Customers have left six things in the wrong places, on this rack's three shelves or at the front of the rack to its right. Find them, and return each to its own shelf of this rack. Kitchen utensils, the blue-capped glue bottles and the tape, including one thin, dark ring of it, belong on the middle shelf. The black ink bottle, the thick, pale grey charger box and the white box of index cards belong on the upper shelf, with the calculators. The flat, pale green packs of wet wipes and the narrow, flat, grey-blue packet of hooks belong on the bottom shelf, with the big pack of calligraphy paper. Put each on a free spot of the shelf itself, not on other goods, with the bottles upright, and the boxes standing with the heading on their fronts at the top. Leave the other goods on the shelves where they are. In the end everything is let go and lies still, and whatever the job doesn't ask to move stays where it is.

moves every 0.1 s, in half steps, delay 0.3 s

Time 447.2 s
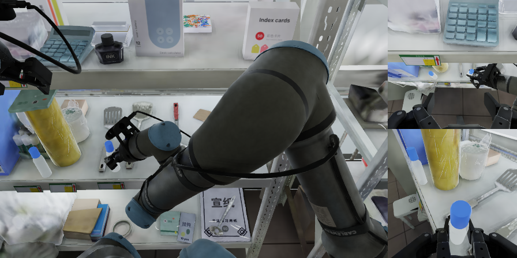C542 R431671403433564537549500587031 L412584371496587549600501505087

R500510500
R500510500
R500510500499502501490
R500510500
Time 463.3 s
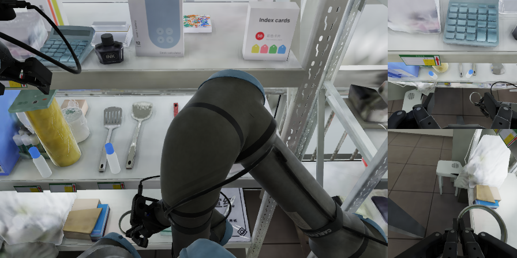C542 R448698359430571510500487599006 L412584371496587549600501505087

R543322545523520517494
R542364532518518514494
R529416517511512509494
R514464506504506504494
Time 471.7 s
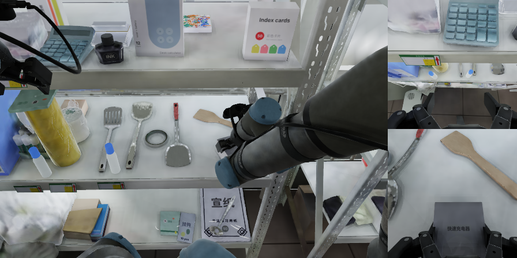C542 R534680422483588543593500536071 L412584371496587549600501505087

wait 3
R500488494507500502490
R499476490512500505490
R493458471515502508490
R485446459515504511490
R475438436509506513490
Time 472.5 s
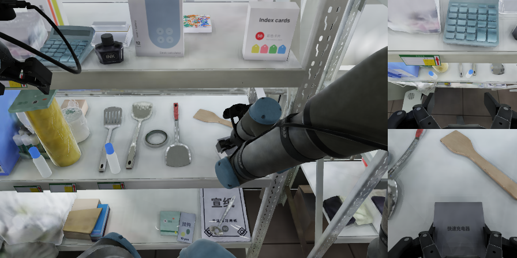C542 R534679421482587546593500536071 L412584371496587549600501505087

R468434424503506516490
R461432414496506517490
R460432410496506517490
R460432410496508517490
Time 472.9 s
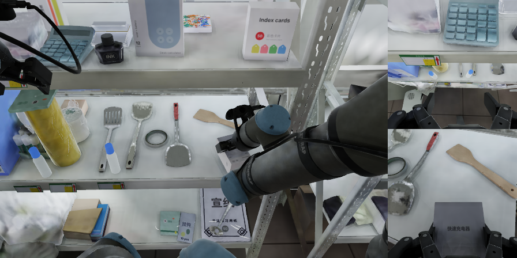C542 R530669411478583552594505533071 L412584371496587549600501505087

R461432409498508518490
R461432411498508518490
R463434413498508515490
R465440421498506513490
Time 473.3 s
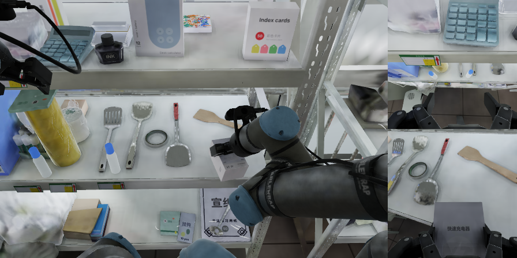C542 R523657395471581551594515529071 L412584371496587549600501505087

R469446429498506513490
R481468458498504510490
R491484481
hold
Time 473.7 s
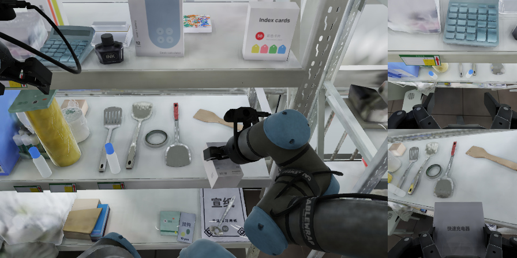C542 R517647380466579551594524525071 L412584371496587549600501505087

hold
hold
R493482501504496504490
R479442500513488518490
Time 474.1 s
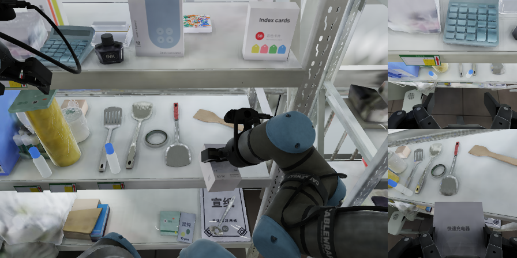C542 R516645378465579551594526524071 L412584371496587549600501505087

R463378498526474536490
R460316488543464548490
R472268471558456553490
R490240447573454552490
R514238426582458550490
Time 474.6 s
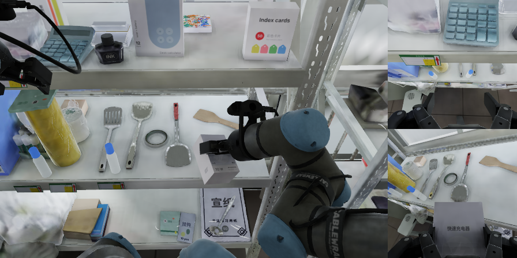C542 R511627377446564554584538540071 L412584371496587549600501505087

R531264408583464542490
R539316412569474530490
R532386434547484517490
R516448467522494507490
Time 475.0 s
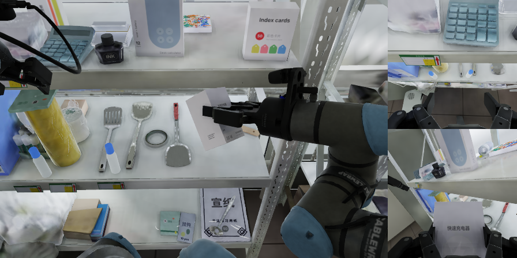C542 R512582366418515555556531576071 L412584371496587549600501505087

R505486490507500502490
hold
hold
hold
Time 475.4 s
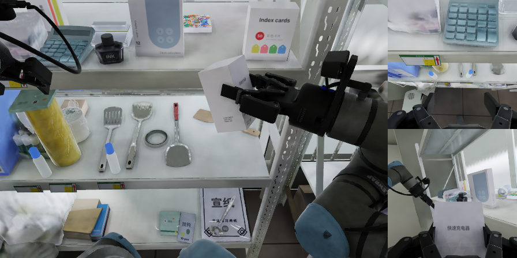C542 R516567357414498550549518585071 L412584371496587549600501505087

hold
R498496507503502500490
R494482527510506502490
R490464555521516503490
R487444581531524505490
R484432600538534506490
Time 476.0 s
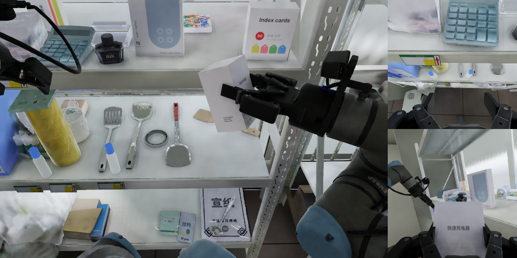C542 R515567358414497552551517585071 L412584371496587549600501505087

R484428611541540507490
R485432615541546509490
R489444614538550509490
R492462606533550513490
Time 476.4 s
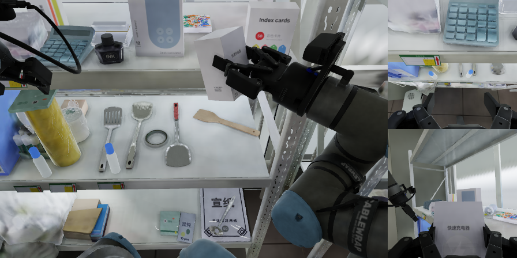C542 R513556375426481564565501576071 L412584371496587549600501505087

R496484595528552513490
R500506581520550514490
R500528567513548512490
R501544552508542512490
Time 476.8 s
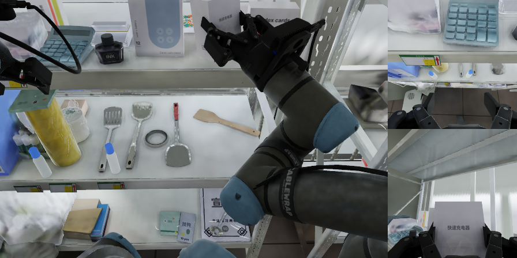C542 R512548394451461578586493551071 L412584371496587549600501505087

R502552538502534511490
R503548527500526508490
R502532514500516506490
R501516507500506503490
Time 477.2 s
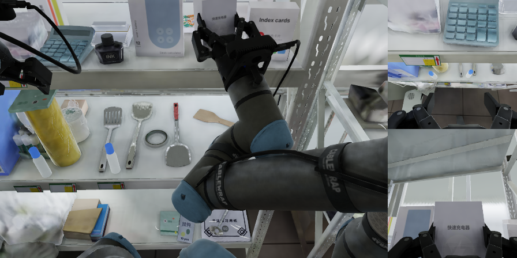C542 R512554405477453585597497525071 L412584371496587549600501505087

hold
hold
hold
hold
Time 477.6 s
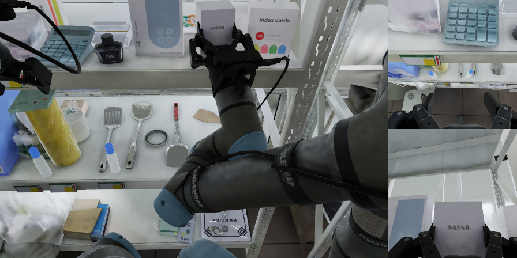C542 R512559407483453587598500519071 L412584371496587549600501505087

R500500500
R500502500
R500504500
R500506500
R500508500
R500508500
R499508501
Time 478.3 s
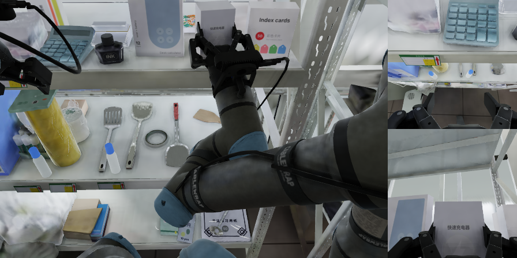C542 R512559407483453587598500519071 L412584371496587549600501505087

R499508501
R499506501
R499506499
R499506499
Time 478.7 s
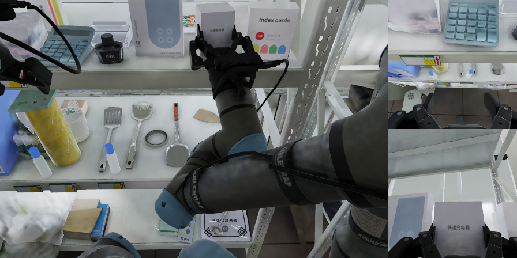C542 R512560407483453587598500519071 L412584371496587549600501505087

R499508499
R499508501
R499508501
R497508500
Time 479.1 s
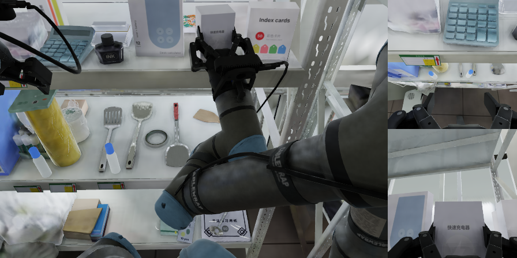C542 R513561406483453587598500519071 L412584371496587549600501505087

R499508501
R500500500
hold
R500498500
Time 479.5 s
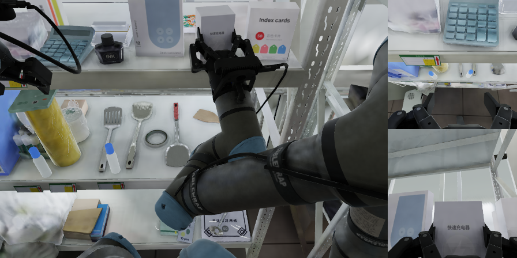C542 R513562406483452586598501519071 L412584371496587549600501505087

hold
hold
hold
hold
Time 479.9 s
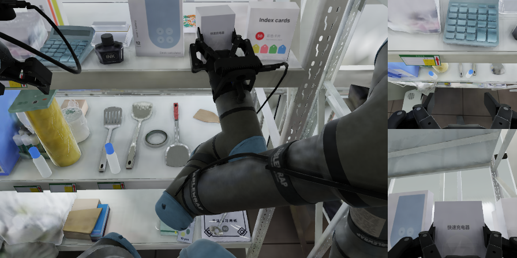C542 R513561406483453587598500519071 L412584371496587549600501505087

R499500499501500501516
R499498499501500501516
R500498500501500501516
R499498501500500500512
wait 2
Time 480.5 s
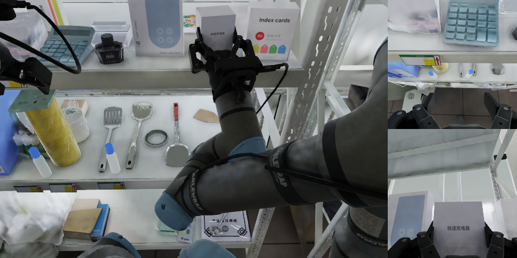C542 R513561406484453586598500519086 L412584371496587549600501505087

R504490486
R507480472
R510466451
R510458443
R508450431501492499500
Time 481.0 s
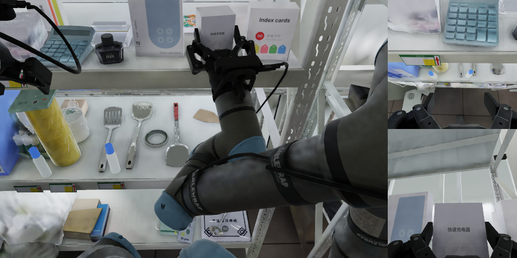C542 R513560404484452586598501519087 L412584371496587549600501505087

R507446427503484500500
R501452432503470500460
R495460440504464502460
R494468449506460500460
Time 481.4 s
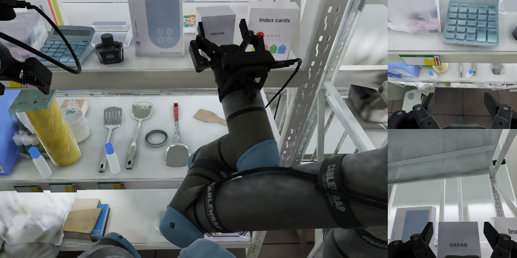C542 R515551393480452585597500523087 L412584371496587549600501505087

R496470450507462502469
R498472456506466500483
R494476460506470500494
R497486476503482500500
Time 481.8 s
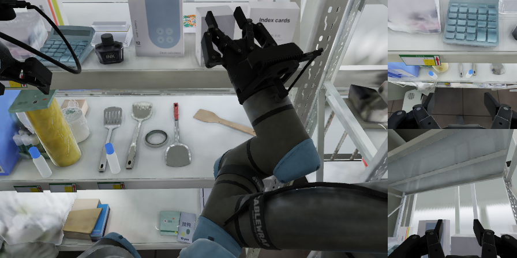C542 R514544383462449577589500545046 L412584371496587549600501505087

R499494490500492500500
hold
hold
hold
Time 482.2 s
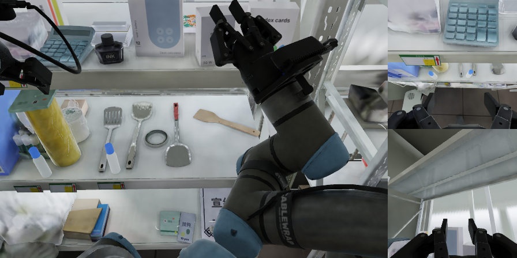C542 R513541378452447570583499556040 L412584371496587549600501505087

R493508501500496500500
R474522501497490500500
R448546501492478500500
R424570498486468499500
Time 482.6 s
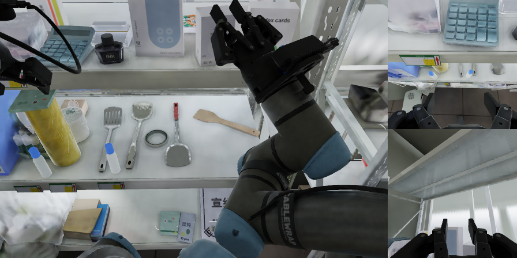C542 R513541378452447570582499557040 L412584371496587549600501505087

R407598497479458500500
R401624494472450498500
R401648491463446498500
R409666485455442495500
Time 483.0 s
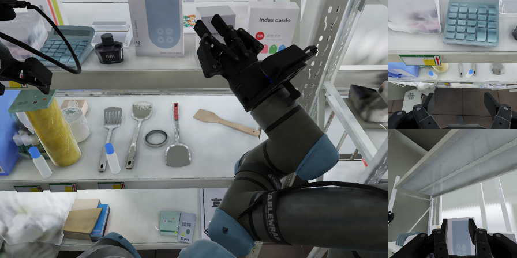C542 R501552378440452564571504570040 L412584371496587549600501505087

R421676477448444496500
R438680469441446494500
R454678463438450494500
R471666459438456491500
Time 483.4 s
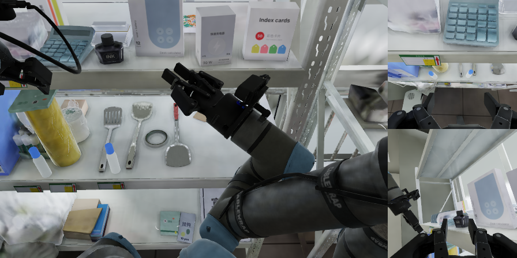C542 R485580375419469549543524587040 L412584371496587549600501505087

R486648457442462492500
R495622459451470493500
R499592466461478495500
R501556477475486496500
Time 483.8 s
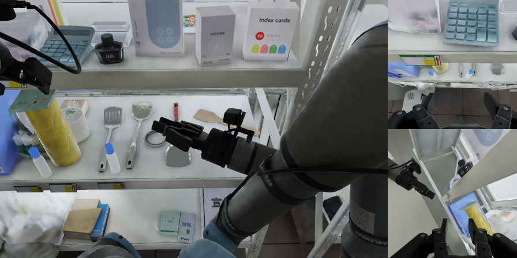C542 R478610368406488532521555581040 L412584371496587549600501505087

R502524490487494498500
R501506499
hold
hold
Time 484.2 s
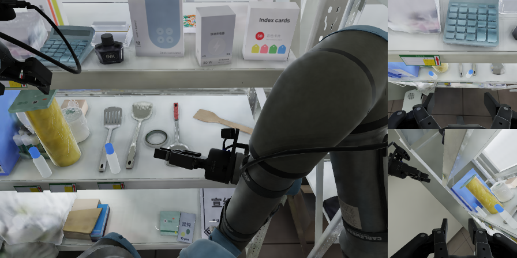C542 R478622363403496523514569571040 L412584371496587549600501505087

hold
R490502509496502501500
R457504536487504503500
R411506571473508505500
R365506601460510509500
R332504618447514512500
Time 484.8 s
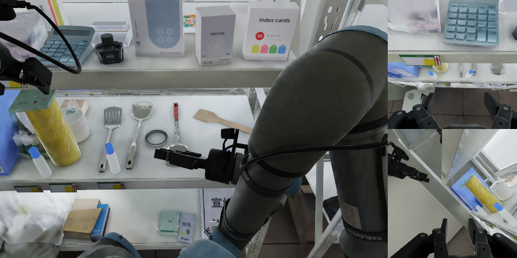C542 R476622365403496525514571569040 L412584371496587549600501505087

R307498621442516516500
R294492611439516519500
R293486596442516519500
R307482575445516519500
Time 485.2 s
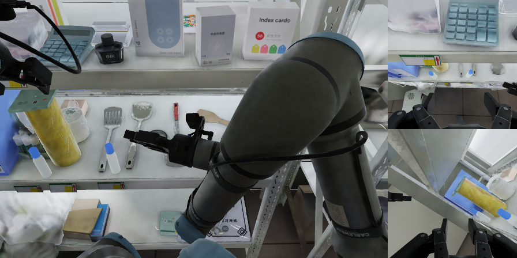C542 R449623385406497533513589544040 L412584371496587549600501505087

R333480553451514517500
R371482532462510515500
R418488516477506510500
R463496506490504504500
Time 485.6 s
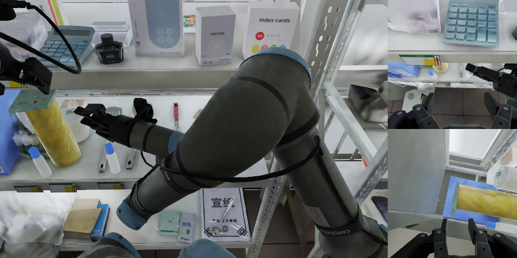C542 R414619400410499543504599510040 L412584371496587549600501505087

R490502501
hold
hold
hold
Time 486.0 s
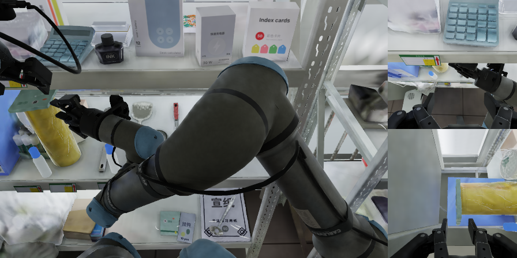C542 R404618402411500546500600500040 L412584371496587549600501505087

R474500513
R426502537
R405504547
R437506532
R481506509
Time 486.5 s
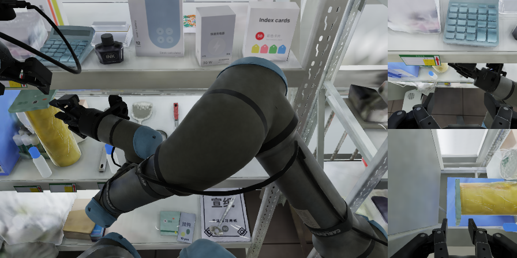C542 R399618404411500546500600500040 L412584371496587549600501505087

hold
hold
hold
R500502500500500500460
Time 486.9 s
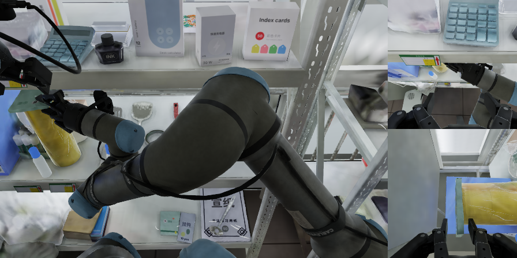C542 R391618408411500546500600500040 L412584371496587549600501505087

R500502500500500500460
R500500500500500500461
R500500500500500500476
R500500500500500500490
R500500500500500500494
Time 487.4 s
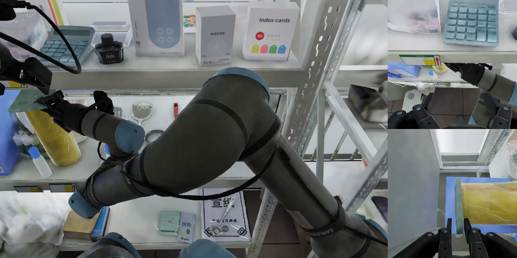C542 R391618408411500546500600500010 L412584371496587549600501505087

R500500500500500500494
R500500500500500500494
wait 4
R506492498
R513484494
R512482495
R506486498
R501494501
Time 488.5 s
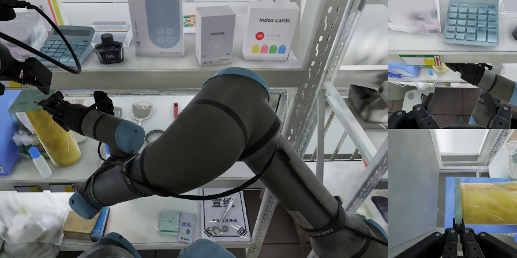C542 R392618408411501546501600500005 L412584371496587549600501505087

R501494501
R501494501
R500494500
R501496501
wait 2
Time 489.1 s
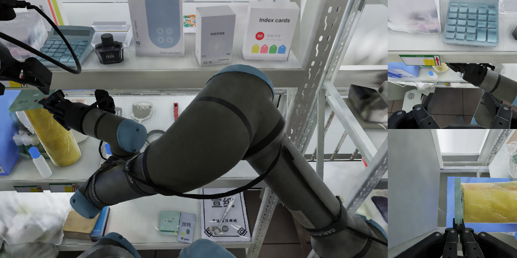C542 R393617407411501546500600500005 L412584371496587549600501505087

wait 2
R506500489501494501494
R522498462503484503494
R549498419505470506494
R579498379508460509494
R607498346511450512494
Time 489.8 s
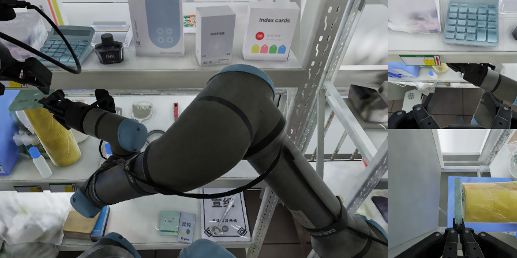C542 R394616406410499543499600500005 L412584371496587549600501505087

R629498326512446511494
R639498320514446509494
R636498331514452506494
R617500361512462505494
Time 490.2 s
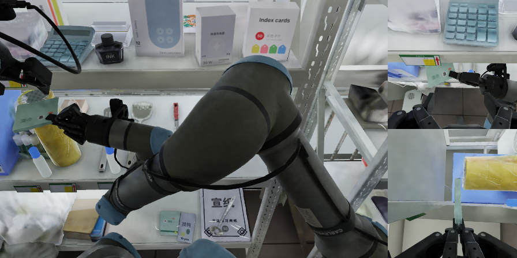C542 R411615380402491515492600505005 L412584371496587549600501505087

R579502408508476503494
R538502458504490502494
R509502489
hold
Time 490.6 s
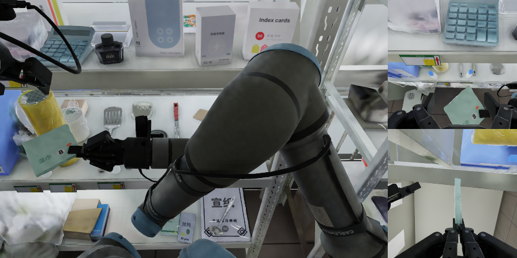C542 R432615354401488489487599510005 L412584371496587549600501505087

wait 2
R498516504
R495554510498502494494
R490612519494506487494
R493670525488508481494
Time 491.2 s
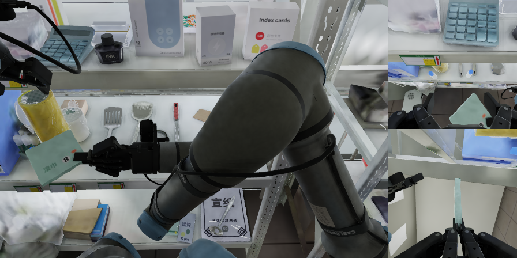C542 R434615353402487488486598510005 L412584371496587549600501505087

R500718527487512477494
R516754521486512472494
R536778513485514468494
R560792498485514465494
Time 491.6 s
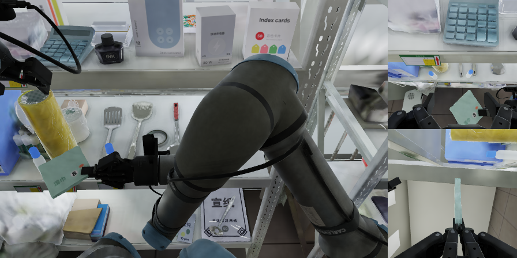C542 R433641357400497493496600505005 L412584371496587549600501505087

R583788488485516465494
R601774475487514464494
R613748464486512467494
R616714459489510470494
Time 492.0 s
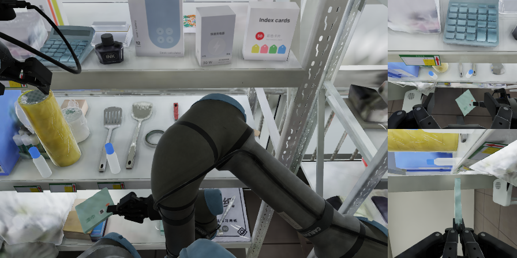C542 R442692358401517502517599496005 L412584371496587549600501505087

R607674458492510475494
R587628465494506478494
R557578476497504487494
R526534487498500494494
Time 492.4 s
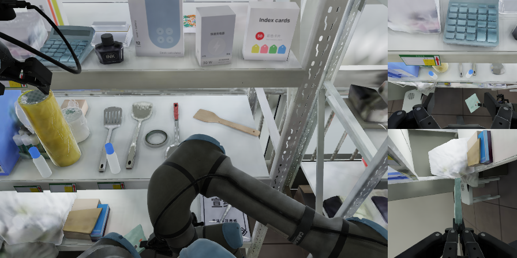C542 R462732351407536506535593487005 L412584371496587549600501505087

R507510496
hold
hold
hold
